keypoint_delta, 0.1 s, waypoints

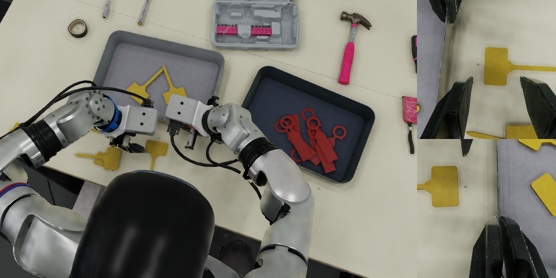R -54 889 320, -59 77 24, 26 -10 96, 3. L -129 876 283, 49 87 -7, -14 0 -99, 45. Camera 925, 0 95 31, 100 0 0

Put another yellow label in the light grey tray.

R499501498501499506499499498 L498508501496501494499501503
